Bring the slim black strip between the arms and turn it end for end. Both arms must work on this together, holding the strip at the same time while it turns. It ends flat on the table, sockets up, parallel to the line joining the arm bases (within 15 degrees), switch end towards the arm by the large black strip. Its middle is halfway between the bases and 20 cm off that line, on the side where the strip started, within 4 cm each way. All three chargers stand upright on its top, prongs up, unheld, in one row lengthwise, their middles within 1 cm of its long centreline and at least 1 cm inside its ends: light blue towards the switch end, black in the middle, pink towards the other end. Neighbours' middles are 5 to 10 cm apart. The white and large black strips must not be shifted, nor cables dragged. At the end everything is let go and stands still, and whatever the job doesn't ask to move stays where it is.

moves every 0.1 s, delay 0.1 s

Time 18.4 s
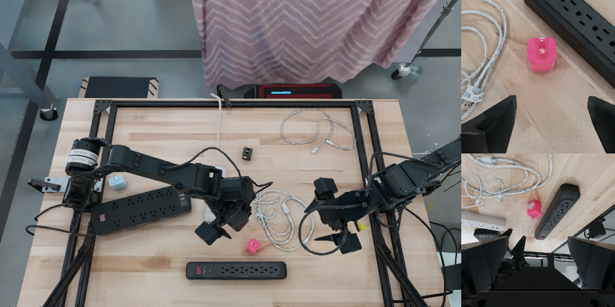C565 R551721302437576484527501404071 L507745302540585466435500424055

L527525481500494499500
L520527487
L515524489
L510515493
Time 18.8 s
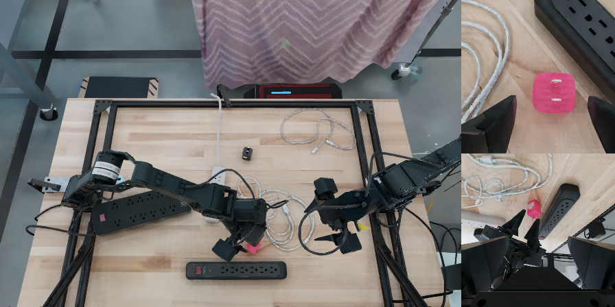C565 R551721302437576484527501404071 L515755296542585469439501421055

L506509496
L503504498500500500460
L502500499500500500460
L501498499500500500460
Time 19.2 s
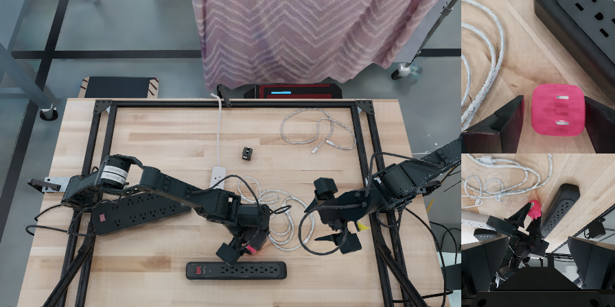C565 R551721302437576484527501404071 L516758294542585469439501421033

L500500500500500500467
L500499499500500499467
L500500500500500500467
hold
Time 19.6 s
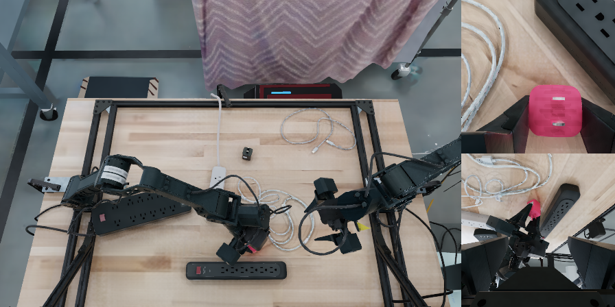C565 R551721302437576484527501404071 L516758295542585469439501420033

hold
hold
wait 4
L500493499
L500486500
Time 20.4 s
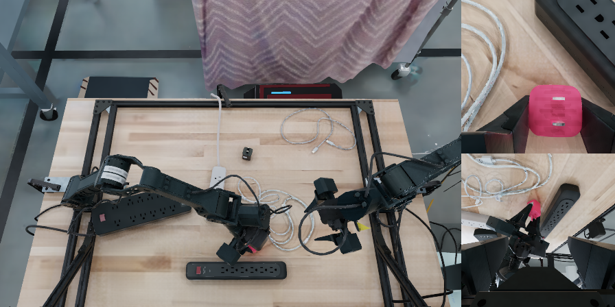C565 R551721302437576484527501404071 L516758295542585469439501421033

L503472493499489500490
L505464487499479500490
L509470475499470500490
L512480468498467500490
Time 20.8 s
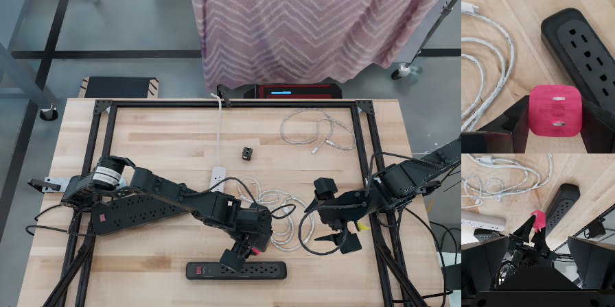C565 R551721302437576484527501404071 L519746289549585480460501408033

L511493469498469500490
L510502477499472500490
L507509486500482500490
L505513491500490500490
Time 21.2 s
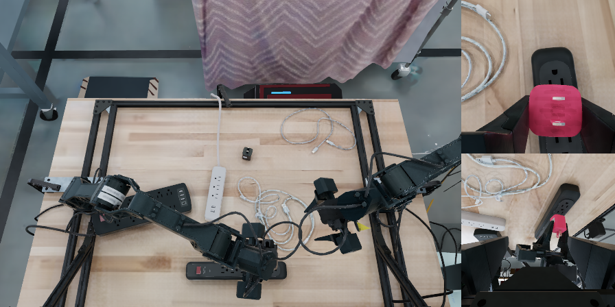C565 R551721302437576484527501404071 L523746279553585500497501400033

L503513496500496501490
L501510498
L500504499
hold
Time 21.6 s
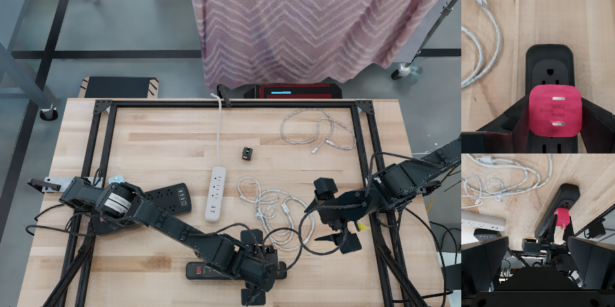C565 R551721302437576484527501404071 L524750278552585501500501400033

hold
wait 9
L500499499500500499523
L500499500500500500523
L500500500500500500520
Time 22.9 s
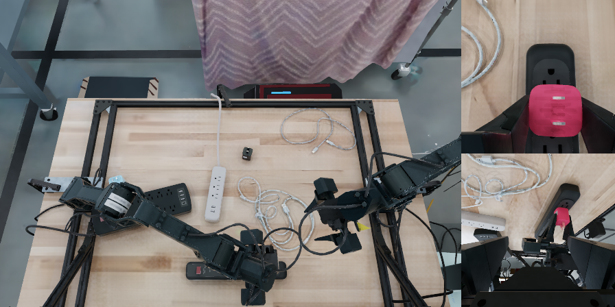C565 R551721302437576484527501404071 L524750278553585501501501400051

hold
L497492500
L494484500
L489465507
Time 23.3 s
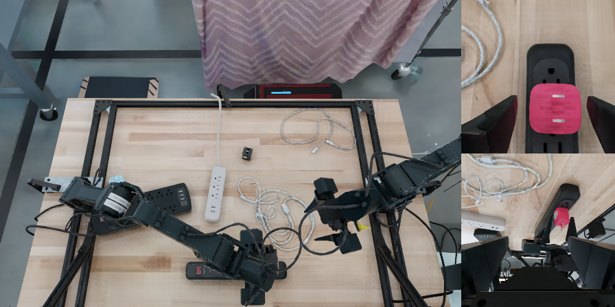C565 R551721302437576484527501404071 L523747278553585501500501400054

L485452514500501500500
L483453531500504503500
L484461543501507506500
L486473555501507506500
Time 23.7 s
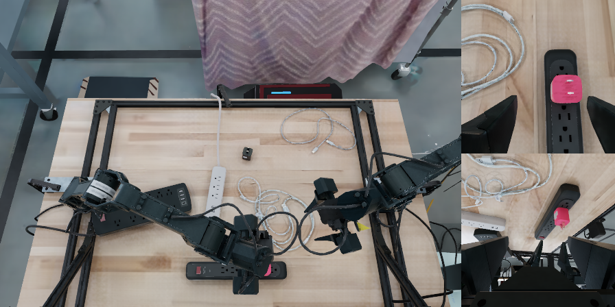C565 R551721302437576484527501404071 L517730289549587499496501400054

L488481559501505505500
L490487561501505504500
L491491562502504504500
L492495563502504504500
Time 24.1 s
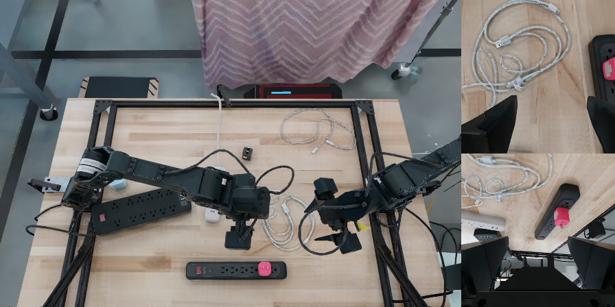C565 R551721302437576484527501404071 L513723313543590497489502401054

L493498564501504504500
L494502563501504504500
L495503563501504503500
L495508563501504503500
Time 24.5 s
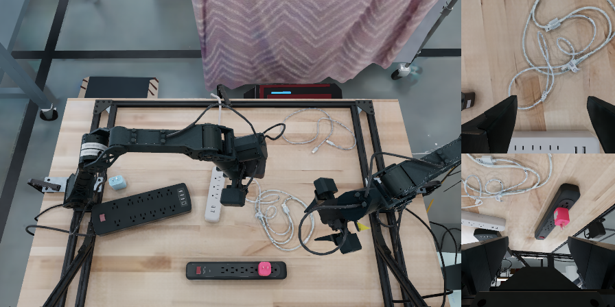C565 R551721302437576484527501404071 L510723339537593495484502401054

L495512562501504503500
L496519559501504503500
L497524556501503503500
L498527542
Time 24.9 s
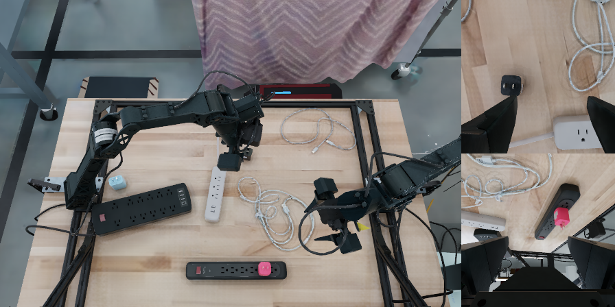C565 R551721302437576484527501404071 L508731363533594494479501402054

L499528529
L500522513
L501516506
L501508501
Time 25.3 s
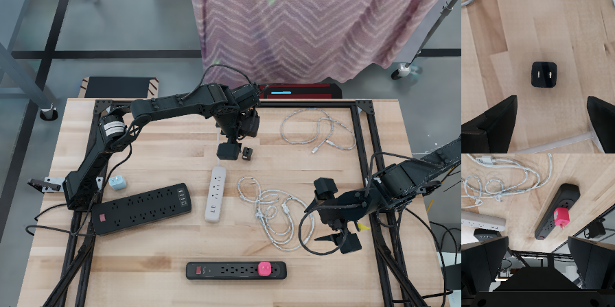C565 R551721302437576484527501404071 L507740370533594494479501402054

L500503500
hold
hold
hold
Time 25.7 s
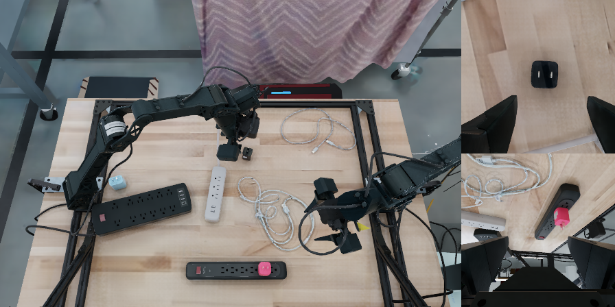C565 R551721302437576484527501404071 L507741370532594493479501402054

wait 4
L503508501500501500500
L507515503500503499500
L511525502500504500500
L514533500500504500500
L513531498
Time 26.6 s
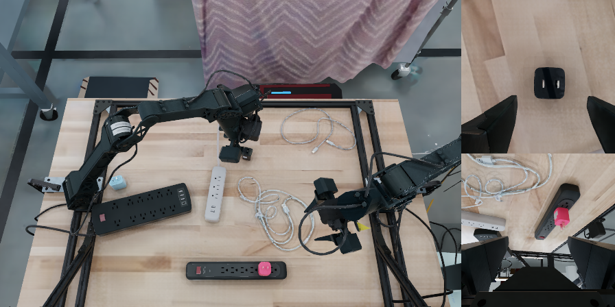C565 R551721302437576484527501404071 L510750371532594492474500403054

L511525498
L507516499
L505510499
L503504500500500500460
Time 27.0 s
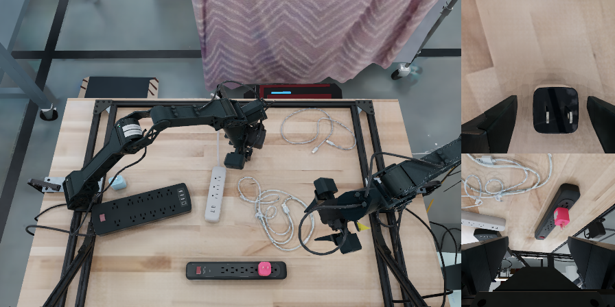C565 R551721302437576484527501404071 L513758370533594491473501404054

L501501500500500500460
L501499500500499500460
L500501499500499500471
L500500500500500500470
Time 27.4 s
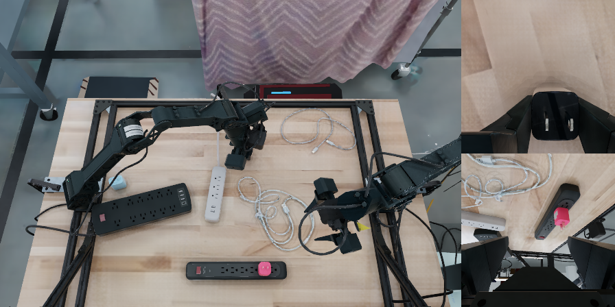C565 R551721302437576484527501404071 L513758370533594491474500404030

L500499501500500500470
hold
hold
hold
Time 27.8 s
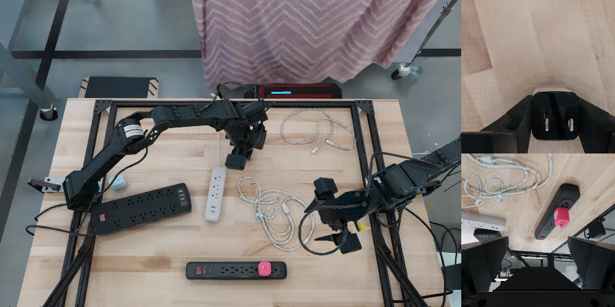C565 R551721302437576484527501404071 L514758370532594491474500404030

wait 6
L499492499
L499484498
L498471484500498500490
L496462470500496499490
L494468453500495500490
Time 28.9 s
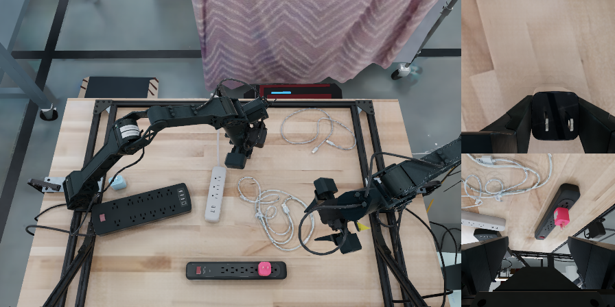C565 R551721302437576484527501404071 L513748364533594492476501403030

L493478444499494500490
L493486440499494500490
L493489440499495500490
L493493438499495501490
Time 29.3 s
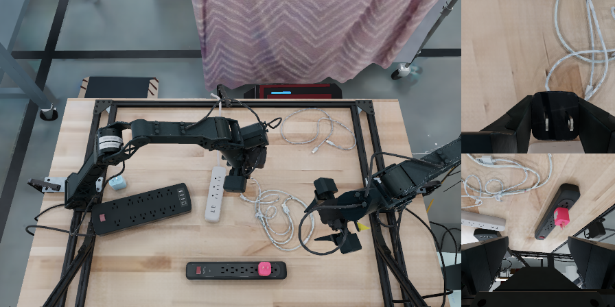C565 R551721302437576484527501404071 L511740341534594494483500401030

L493495438499495500490
L493497438499496500490
L493498438500496500490
L493501438500495500490
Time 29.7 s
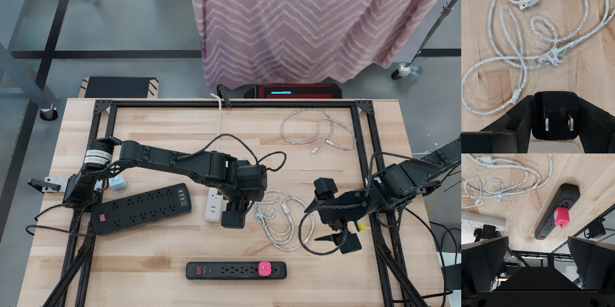C565 R551721302437576484527501404071 L509739316534594497489501401030

L492503438499495501490
L493506440499495501490
L494507441499494500490
L495511448500495500490
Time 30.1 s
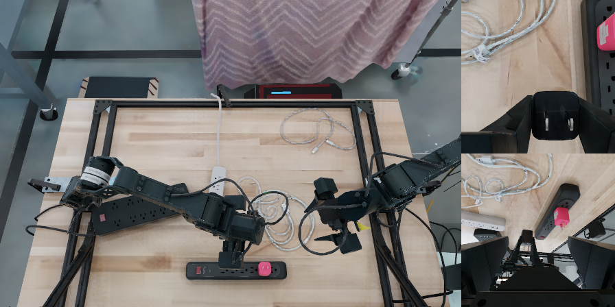C565 R551721302437576484527501404071 L507741292534594499496501400030

L495515456500495500490
L498517471
L499520481
L499517491
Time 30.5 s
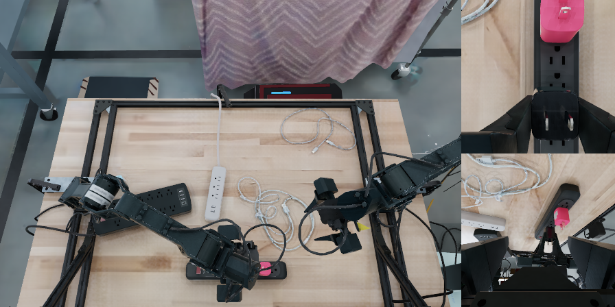C565 R551721302437576484527501404071 L505747279534594501500501400030

L499512497
L500506499
hold
hold
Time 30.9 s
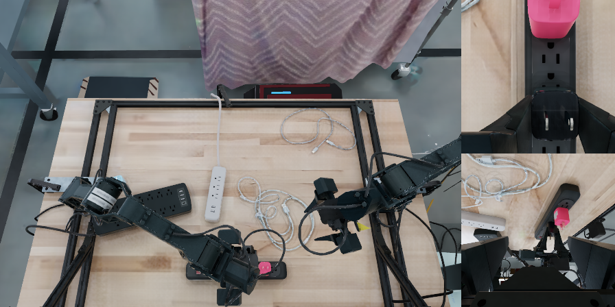C565 R551721302437576484527501404071 L505750278534594501500501400030

hold
L499501500500500501524
L500500500500500500524
L500500500500500500521
L499499500500500500505
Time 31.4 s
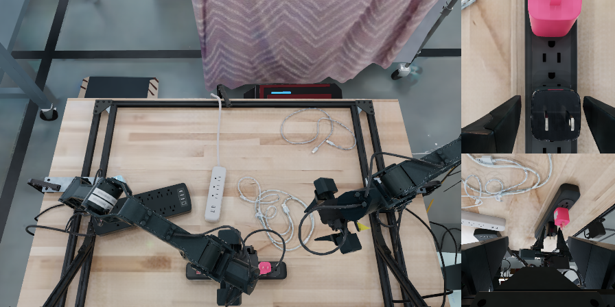C565 R551721302437576484527501404071 L505751278534594501500501400052

L498490500
L496483501
L485468508499499501500
L473460514499497503500
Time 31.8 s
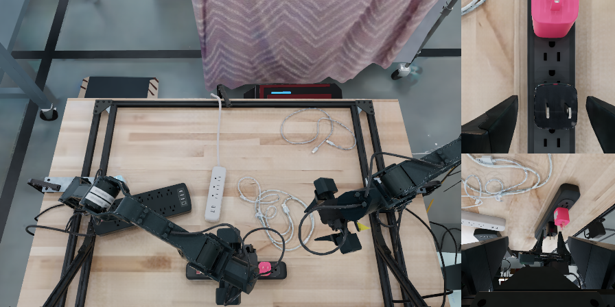C565 R551721302437576484527501404071 L503744279534594501501501400053

L460464523499495506500
L453474530499493508500
L449483535499492508500
L449487536499493506500
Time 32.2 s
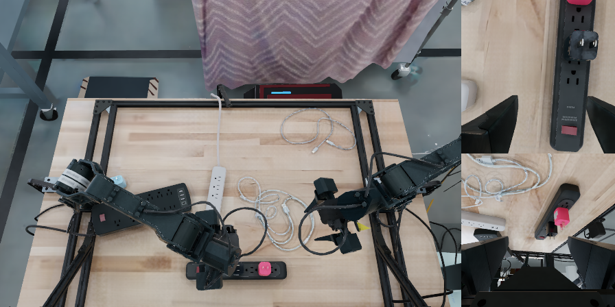C565 R551721302437576484527501404071 L486731290525597503510500400053

L448492537499494506500
L448494537499495505500
L447497537499495505500
L447499538500496505500
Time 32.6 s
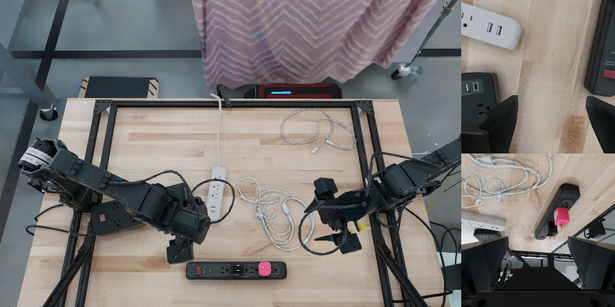C565 R551721302437576484527501404071 L465728304518598503518500402053

L447500539500496505500
L448501538499496505500
L448503538499496505500
L448505538500496505500
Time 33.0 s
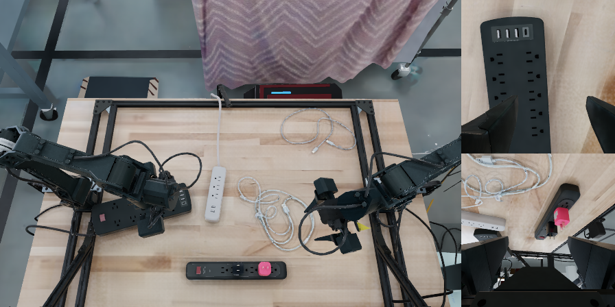C565 R551721302437576484527501404071 L444727319511599503524500403053

L448507538500495505500
L448508537499495505500
L450511537499496504500
L451514536500497503500
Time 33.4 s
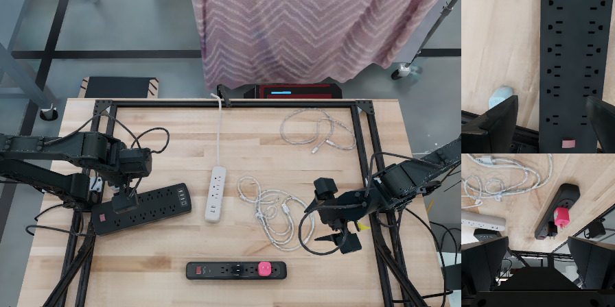C565 R551721302437576484527501404071 L423730335505600502531500405053

L461517529
L470518522
L483516512
L492513506
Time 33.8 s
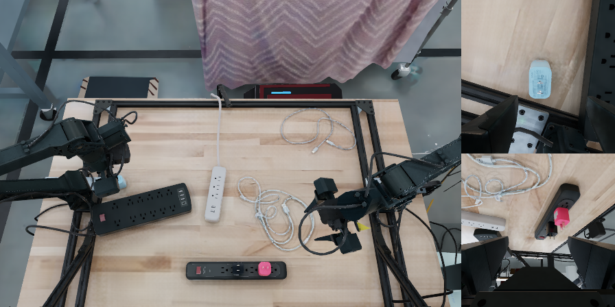C565 R551721302437576484527501404071 L410736344503600501531500405053

L498507501
L499503501
hold
hold
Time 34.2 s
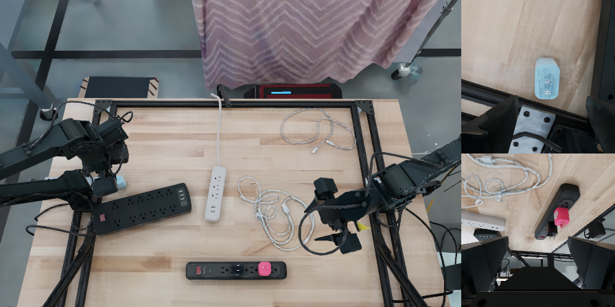C565 R551721302437576484527501404071 L410738344504600501532500405053

hold
hold
L501508500
L501516502501501500500
L502528502
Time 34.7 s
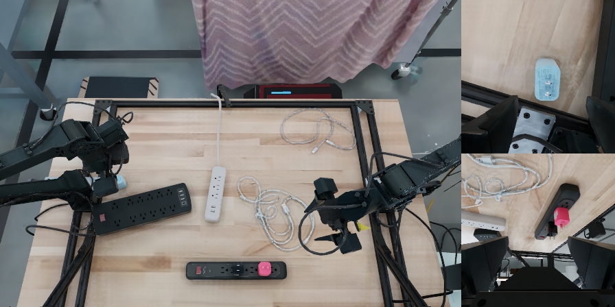C565 R551721302437576484527501404071 L410741344504600501532500405053

L502536502
L502534502
L502527501
L501518500
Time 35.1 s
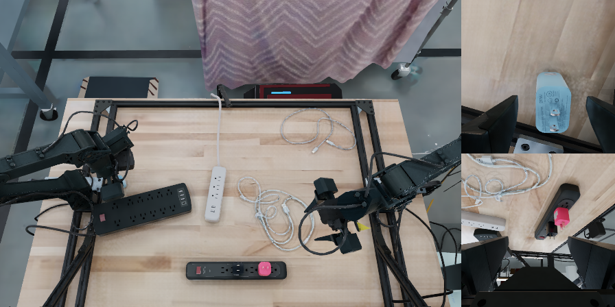C565 R551721302437576484527501404071 L411754344504600501531500405053

L501512501
L500505501500500500460
L500502500500500501460
L500500500500500500460
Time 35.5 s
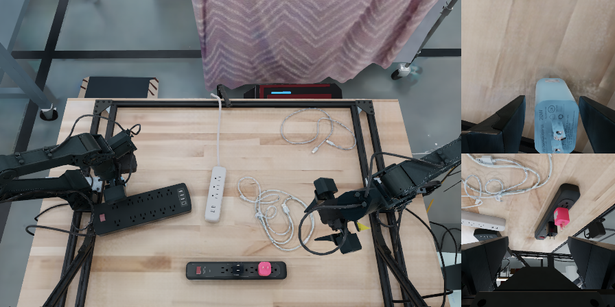C565 R551721302437576484527501404071 L411757344504600501531500405027

L500500501500500500473
L500500501500500500473
L500500500500501500473
hold
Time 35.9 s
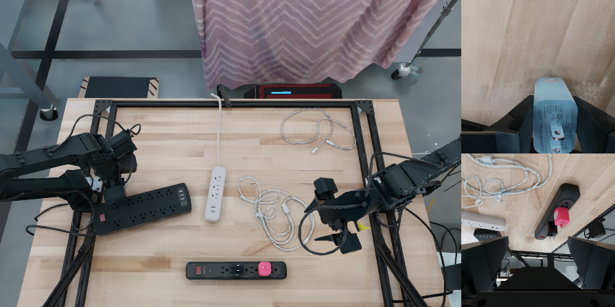C565 R551721302437576484527501404071 L411757345504600501531500405028

hold
L500491499
L501481499
L513466489500502500490
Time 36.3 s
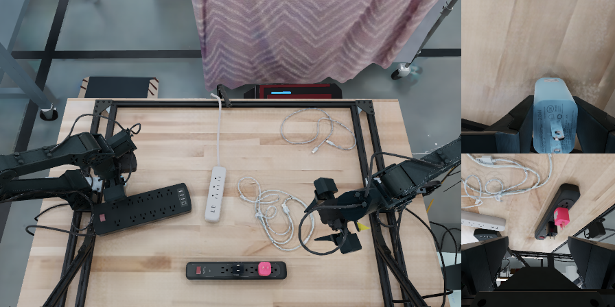C565 R551721302437576484527501404071 L411754345504600501530500405028

L524456478500504500490
L537461466500505499490
L544471459499506499490
L550480455499507499490
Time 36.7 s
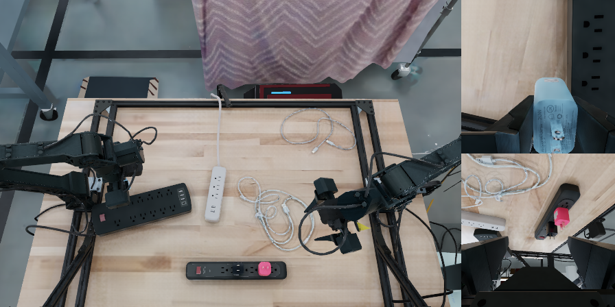C565 R551721302437576484527501404071 L424740333504600501524500403028

L551485455500506500490
L551489454500505500490
L551491453500505500490
L552494453500505499490
